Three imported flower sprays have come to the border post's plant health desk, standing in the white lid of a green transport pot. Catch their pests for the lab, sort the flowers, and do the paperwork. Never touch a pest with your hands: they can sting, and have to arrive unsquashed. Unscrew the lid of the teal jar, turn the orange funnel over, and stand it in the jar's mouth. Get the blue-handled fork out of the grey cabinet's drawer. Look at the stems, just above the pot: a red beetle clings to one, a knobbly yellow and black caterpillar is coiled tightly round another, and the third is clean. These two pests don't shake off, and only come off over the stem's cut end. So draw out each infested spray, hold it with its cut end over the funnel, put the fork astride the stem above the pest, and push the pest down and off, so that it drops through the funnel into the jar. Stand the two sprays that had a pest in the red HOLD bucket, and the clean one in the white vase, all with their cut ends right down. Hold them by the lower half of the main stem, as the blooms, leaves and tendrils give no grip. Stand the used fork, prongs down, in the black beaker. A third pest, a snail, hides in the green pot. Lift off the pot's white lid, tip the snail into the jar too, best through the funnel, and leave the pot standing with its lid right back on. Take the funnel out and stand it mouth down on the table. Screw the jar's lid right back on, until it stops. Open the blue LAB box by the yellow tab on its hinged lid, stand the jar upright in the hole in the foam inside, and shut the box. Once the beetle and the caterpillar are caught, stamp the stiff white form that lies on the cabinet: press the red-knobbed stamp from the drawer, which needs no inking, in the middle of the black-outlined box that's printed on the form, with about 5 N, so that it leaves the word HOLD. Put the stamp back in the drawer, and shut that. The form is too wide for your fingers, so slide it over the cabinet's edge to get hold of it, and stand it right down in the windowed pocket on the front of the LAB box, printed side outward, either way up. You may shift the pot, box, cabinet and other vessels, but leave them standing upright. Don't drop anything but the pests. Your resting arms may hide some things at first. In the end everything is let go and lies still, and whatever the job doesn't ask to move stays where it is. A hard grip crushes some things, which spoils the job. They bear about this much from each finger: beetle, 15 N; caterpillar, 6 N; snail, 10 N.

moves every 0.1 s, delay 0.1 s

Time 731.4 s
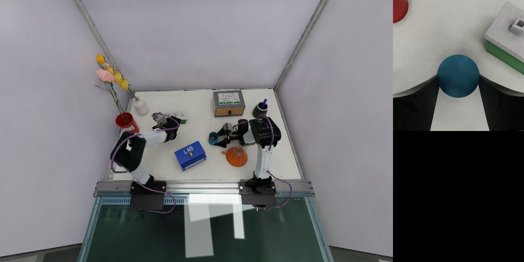C560 R523735368400509499501495400063 L442726381452558566581500559067

R466493522504496500490 L574477497510544503490
R467497518500496500490 L573467501512546502490
R468501516498496499490 L571454504515546500490
R468499517499496500490 L568440509517543498490
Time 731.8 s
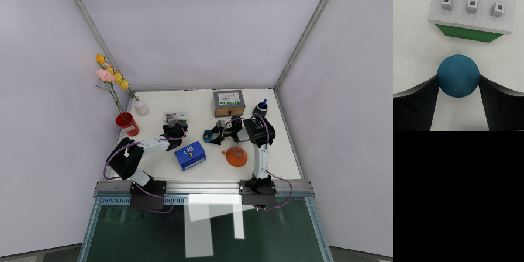C560 R514734371401510493507496400063 L464721378482553583598501520067

R467497518501496500490 L565433510518541497490
R467497518501496500490 L558446507515535498490
R467497518501496500490 L554454506512530498490
R467497518501496500490 L535484503509522499490
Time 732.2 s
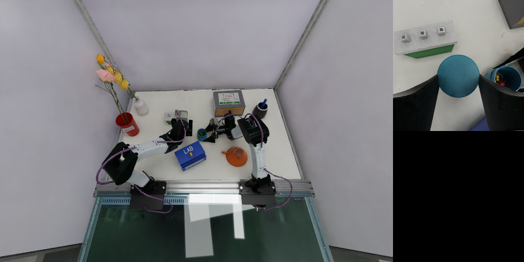C560 R504735374401511487512494401063 L480709379514544588599501484067

R466497517501496500490 L517511500506516500490
R467498516501496500490 L504525500504510500490
R466498516502496500490 L498532498502506500490
R468500516502496501490 L498515501503503498490
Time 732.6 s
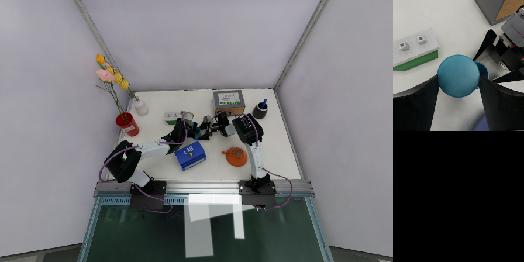C560 R495735378402511482518494402063 L486713378527543586595504468067

R470502515501496501490 L501497505505502495490
R479502511 L502489505505501495490
R488502507 L500491504504501496490
R494502504 L499494502503500497490
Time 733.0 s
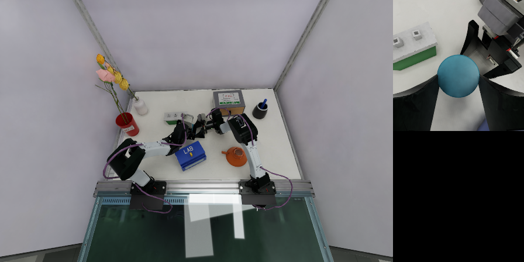C560 R487735381403510477522495403063 L486716379528542586594504467067

R496502504 L499494502503500497490
R497500504502500501490 L505488504505501496490
R499497503504499502490 L511481506506501494490
R499497503504499502490 L511482505506501494490
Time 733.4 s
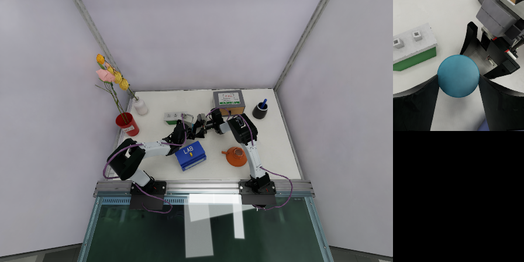C560 R487735381403510477522495403063 L487716379529541586594503467067

R499497503504499502490 L509483505505501495490
R499497503503499502490 L508484506505501495490
R499497503503499502490 L507485506505501495490
R499497503503499502490 L507484506505501495490
R499497503503499502490 L507485505505501495490
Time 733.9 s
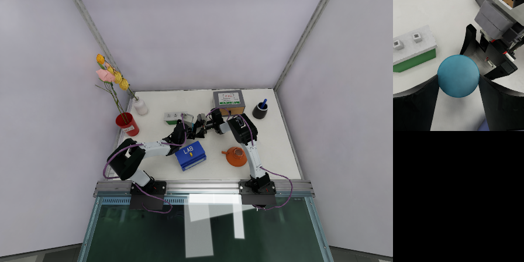C560 R487735381403510477522495403063 L487715379529540587594503467067

R499497503503499502490 L507485505504501496490
R499497503503499502490 L507485505504501496490
R498497502503499501490 L507486505504501496490
R498497502 L506486505504501496490
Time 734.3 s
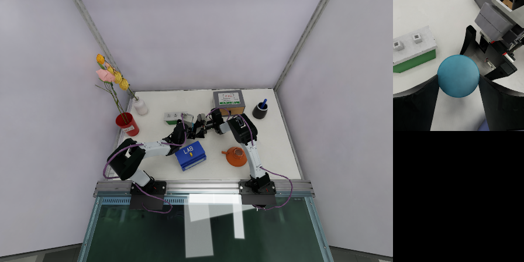C560 R487735381403510477523496403063 L487715379529540587594503467067

R499497502 L506486505504501496490
R499497503 L506486505504501496490
R499497503 L507486505504501496490
R499497502 L506486505504501496490
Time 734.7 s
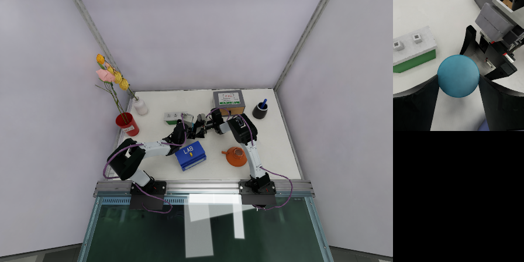C560 R487735381403509477523497403063 L487715379529540587594503467067

R499498502 L506487504504501496490
R499498502 L506488504504501496490
R499498502 L505488504504501496490
R499498502 L505488504503501497490
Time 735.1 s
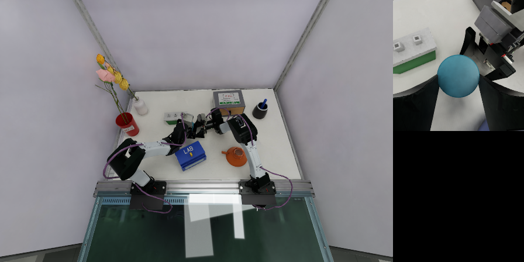C560 R487734381403509477523497403063 L487714380530539587594502467067

R499498502 L504490503503501497490
R499498502 L504490503503500497490
L504490503503500497490
L504490503503500497490
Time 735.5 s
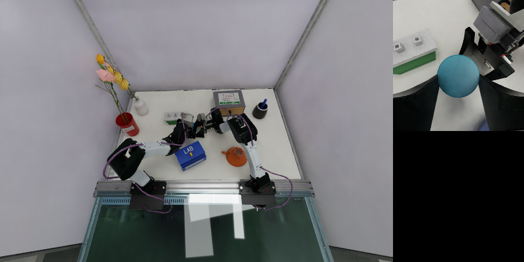C560 R487734382403509477523498403063 L488714380530539587594502467067

L504490503503501497490
L505490503503501497490
L504491503502501497490
L504491502502501498490
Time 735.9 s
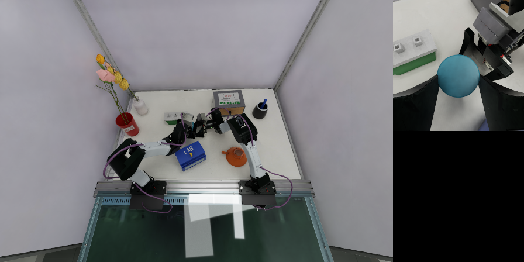C560 R487734382403510477523498403063 L488713380530538587594502467067

L503491502502501498490
L503492502502500498490
L503492502502500498490
L503492502502500498490
L503492502502501498490
L503492502502501498490
L504492502502501498490
L503492502
L503492502502500498490
L503492502502500498490
L503492502502500498490
L503492502502501498490
L504492502502501498490
L503493502
L503493502
L503493502
L502493502
L503493502
L502493502
L502493502
L503493502
L502493502
L502493502
L502493501
L502493502
L502493502
L502493502
L502493502
L502493502
L502494502
L502494501
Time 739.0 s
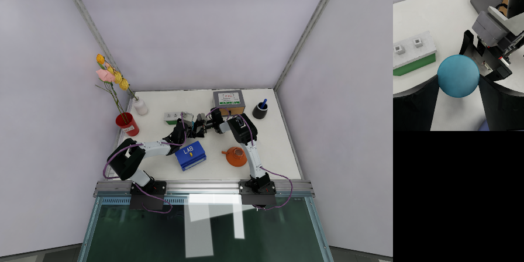C560 R487734382403510477523498403063 L488712380530537588594502467067

L501496501
L501497500
L501497500
L490502493499500501490
L480506486497500502490
L480505486499500501490
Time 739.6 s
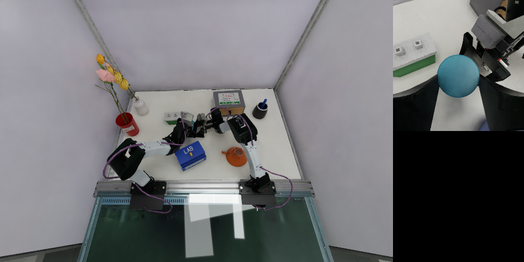C560 R487734382403510477523498403063 L488711380531536588594501466067

L482506486500500500490
L486518491498500502490
L489528494497500503490
L490531495497500503490
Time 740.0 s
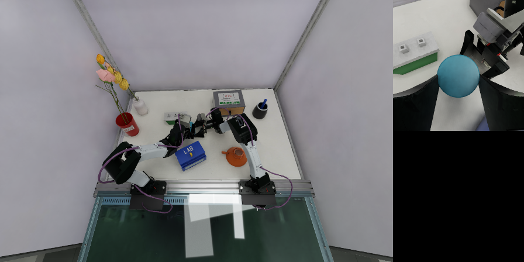C560 R487734382403510477523498403063 L486710378532534588594500466067

L491534495497499503490
L490534494497499503490
L491530495498499502490
L492522496
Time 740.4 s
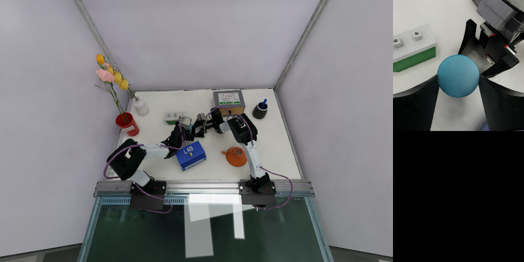C560 R487734382403510477523498403063 L486717378532536588594501465067

L492517496
L491514495
L491514494497499502490
L494514499496499503490
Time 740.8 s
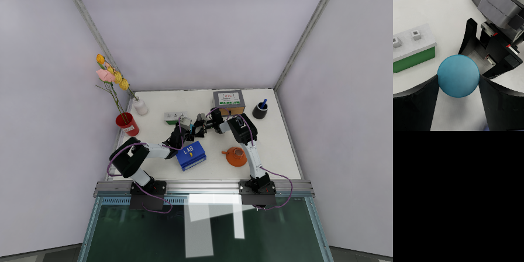C560 R487734382403510477523498403063 L486718378532534588594501466067

L496512504495499503490
L498512508494499503490
L499510510494500503490
L499512508490499503490
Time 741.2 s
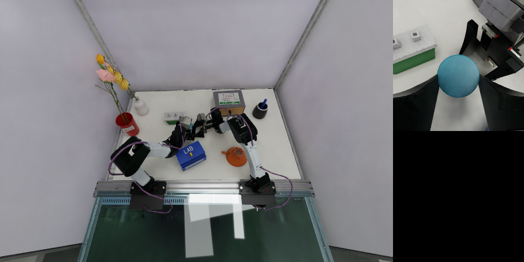C560 R487734382403510477523498403063 L486718380532535588594501466067

L498515505486499503490
L497515503484498504490
R499500497 L496514502482498504490
R498500495 L495517499481498505490
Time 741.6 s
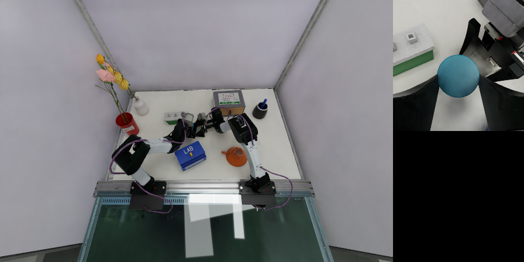C560 R487734383403510478522498402063 L488719382531544584594501465067

R498500495 L494519497481498505490
R498500495 L492523494485498504490
R498500495 L490527491490498502490
R498500495 L490524491493498501490
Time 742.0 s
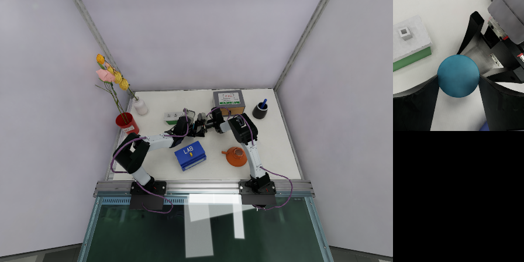C560 R487734383403510478522498402063 L488721383529555578594500465067

R498500495 L490522491493498501490
R498499495 L491518492495504502490
R498499496 L491514492496511502490
R498499495 L491514492497517502490
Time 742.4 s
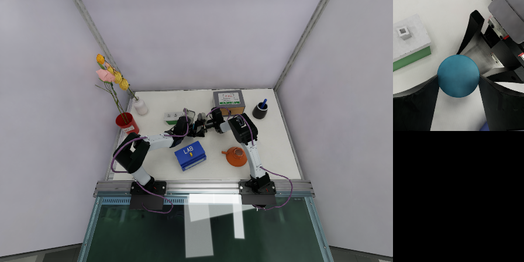C560 R487734383403510479521498402063 L488722383530556577593500463067

R498499495 L492514491497520502490
R498499494 L493510492497521503490
R498499494 L495508493497521503490
R498499494501497501490 L495511492496522503490
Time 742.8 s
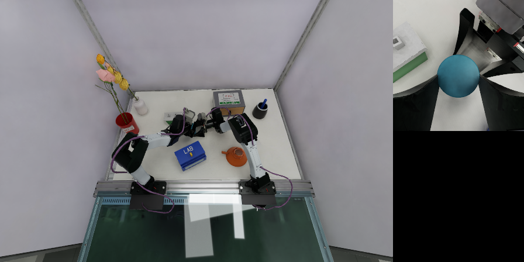C560 R487735383403511479521497402063 L488722383544556570585500447067

R498499494501497501490 L495515491495522504490
R498499494 L494515491495522504490
R499499495 L494515492495521504490
R499499495 L495508493496517503490
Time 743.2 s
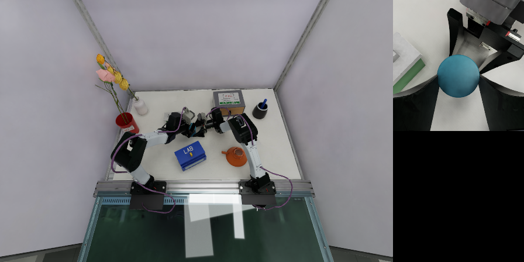C560 R487735383403510479521497402063 L488722383557556560572501431067

R499499495 L495501493497514503490
R499499495 L495501493497508503490
R500499496 L495502494497505502490
R500499497 L495502496498503501490
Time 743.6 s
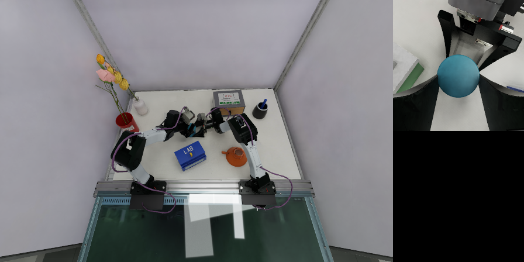C560 R487734383403510478522498402063 L487722382563557552563502422067

R500499497 L495502496
R500499497 L498505498
R500499498 L501508499
R500499498 L501508499
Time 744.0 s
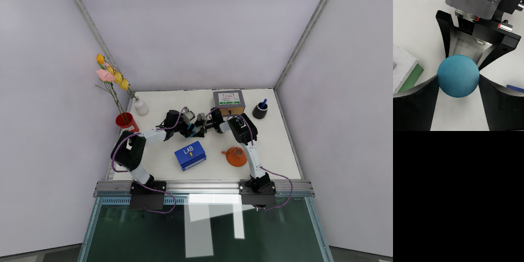C560 R487734383403510478522498403063 L488722382564557551561502421067

R500499498 L501508499
R500499498 L500507500
R500499498 L500507500
R500499498 L500507500
R500499498 L500507500
R500499498 L499507500
R500499498 L499507500
R500499498 L500507499
R500499498 L500507499
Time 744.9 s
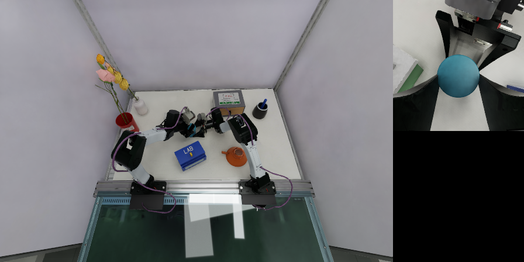C560 R487735383403510478522498402063 L488722382564557551561502421067

R500499498 L500507499
R500499498 L499506499
R500499498 L499507499
R500499498 L495511496496507502490
R500499498 L491516494494515502490
R499499498 L493515492494524502490
R499499498 L493514491494529502490
R499499497 L493513490495531502490
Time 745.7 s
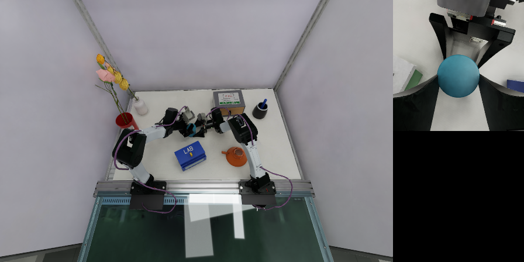C560 R487735383403510478522498402063 L488722382571558540549500413067

R499499496 L493513488497535502490
R499498494499497502490 L494512485498537502490
R499498492499496502490 L495512483499539501490
R499498491498496501490 L496511481499539501490
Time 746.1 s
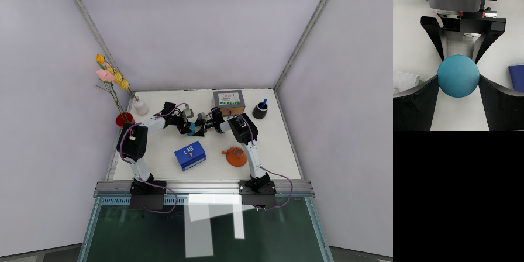C560 R487735385402511481519500402061 L487722384579559519524498403067

R499499490498496501492 L496510480498538500490
R498499490498496501493 L497508479498538499490
R498499490498496501493 L496506479498537498490
R498499490498496501493 L496507478498538500490
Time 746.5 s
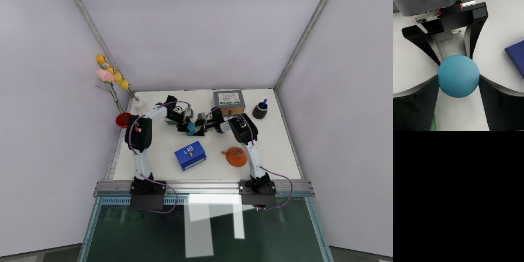C560 R487735385402511481519500402059 L487723384579560491491498400067

R498499490497496501490 L495509477498539501490
R498499490497496501490 L495508477498538501490
R498499490497496501490 L493507478498535501490
R498499490497496501504 L493508478498527501490
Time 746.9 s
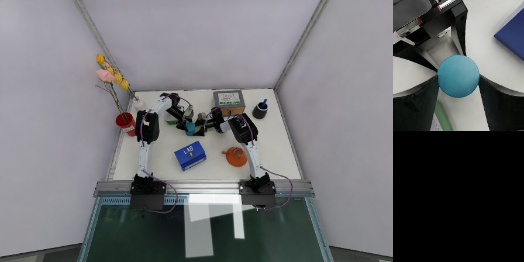C560 R487734385402511481519501402059 L486723383573560467460497408067

R498499490497496501500 L493508479498519501490
R498499489496496501490 L493508480498513501490
R499500490496497500504 L495508483497509502490
R499500492496498500500 L496508486497507502521
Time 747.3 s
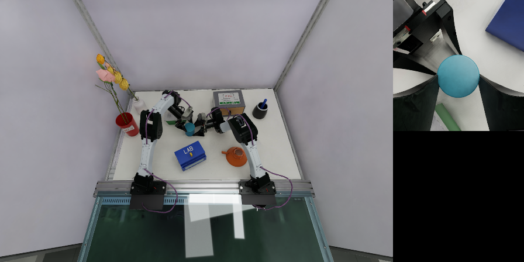C560 R487734384403510479521502402058 L486723382568560458448499415067

R500501493496498500500 L497509487497506502521
R500501494496498500500 L497508487496505502518
R502503500496502498500 L497505485493502502500
R502503501496502498500 L497503485493501502500
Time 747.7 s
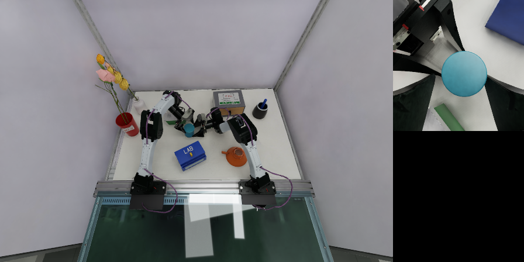C560 R486733382403509475525502403058 L485724382566562457444502417087

R502503501496502498500 L497503485493501502500
R502503501495502498500 L497503485493501502500
R502503501495502498500 L497499488493494500500
R502503501496502498500 L498495490493486498500
R502503501496502498500 L498494490493482497500
R502503503496503498500 L501484490494479496500
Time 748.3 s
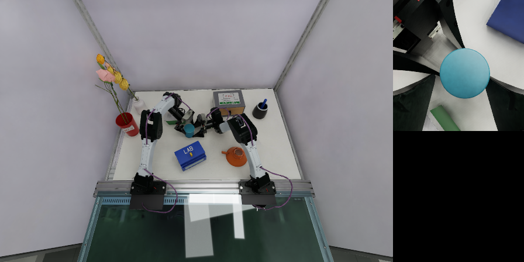C560 R486733381404508474527501404058 L485728381567562459447501415087

R503504506497505498500 L502476494495478496500
R503505508497506497500 L503476494495478495500
R503505508497506497500 L504479494494479495500
R503506508496506497500 L504481493494479494500
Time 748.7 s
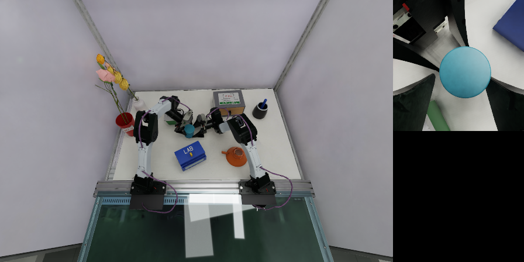C560 R486733380404507472528503404058 L485727381572564472463501407087

R503506508496506497500 L504483493494484494500
R503506508496506497500 L504484492494490494500
R503506508496506497500 L503485492494494494500
R503507507495506496500 L503486491494496494500
